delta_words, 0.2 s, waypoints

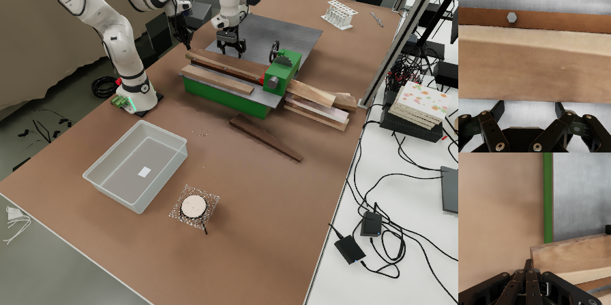R -226 733 1251, 25 96 -14, 84 -29 -46, 0. L 6 753 1188, 4 100 0, -92 4 40, 87. Camera 868, -1 80 60, 100 1 0

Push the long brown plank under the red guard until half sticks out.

R right 35 down 9 near 29 tipnear 1 tipright 1 open 1 L right 3 up 1 near 11 tipleft 2 open 1
